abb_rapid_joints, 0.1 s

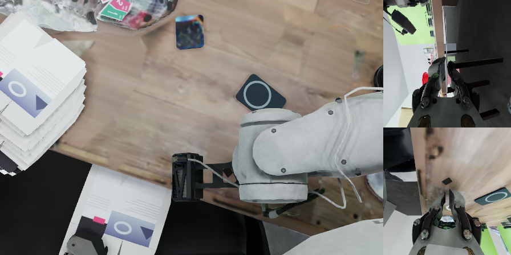R joints -22 -82 -25 -95 -31 12 78, 197 -9 13, -1 -14 -99, 100 0 -1, 8. L joints 119 -95 -122 -59 164 57 78, 90 239 -17, 81 -55 -20, -19 7 -98, 2. Camera 151 208 834, 14 -15 -98, -2 -99 15
T_ROB_R: MoveAbsJ [-21.8,-82.2,-24.9,-95.5,-30.7,12.1,78.3], vmax, fine, tool0;
T_ROB_R: g_MoveTo 7.8;
T_ROB_L: MoveAbsJ [118.8,-94.8,-122.2,-59.0,164.3,57.1,77.8], vmax, fine, tool0;
T_ROB_L: g_MoveTo 1.5;

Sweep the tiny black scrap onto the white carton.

T_ROB_R: MoveAbsJ [-20.4,-83.1,-27.0,-95.1,-28.6,12.9,76.3], vmax, fine, tool0;
T_ROB_R: g_MoveTo 8.1;
T_ROB_L: MoveAbsJ [116.5,-97.5,-122.0,-59.5,168.6,57.1,75.2], vmax, fine, tool0;
T_ROB_L: g_MoveTo 0.0;
